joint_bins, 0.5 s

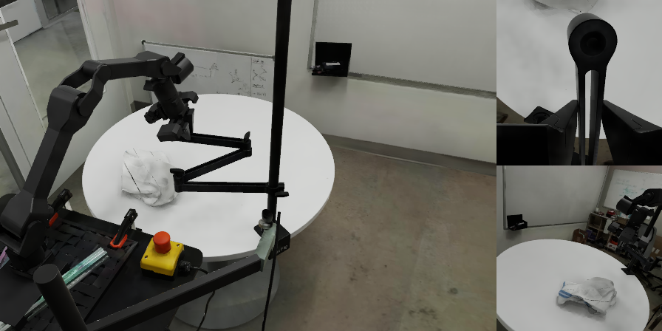R joints -12 135 116 -59 13 -109, 490 -146 244, 15 -27 -95, 99 11 13, 15. Camera -356 -614 937, 72 24 -65, 33 -95 1

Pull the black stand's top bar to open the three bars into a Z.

131 123 119 133 125 120 0
